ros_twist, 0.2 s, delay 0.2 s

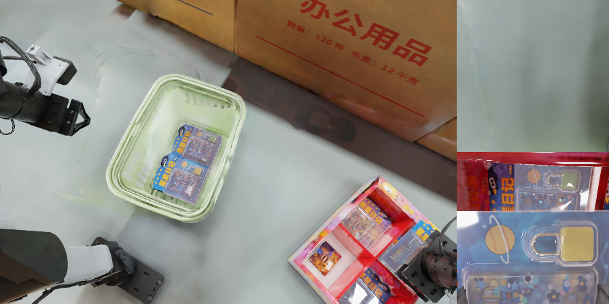R 324 -343 157, 19 -13 -97, -93 29 -22, 67. L 229 421 237, 32 5 -94, 18 -98 1, 82. Camera 147 -5 783, 30 16 -94, 48 -87 0

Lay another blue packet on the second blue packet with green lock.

right_twist: {linear: {x: -0.004, y: -0.027, z: -0.010}, angular: {x: 0.02, y: 0.02, z: -0.10}}
right_gripper: {position: 0.056}
left_twist: {linear: {x: 0.000, y: 0.000, z: 0.000}, angular: {x: 0.00, y: 0.00, z: 0.00}}
left_gripper: {position: 0.083}
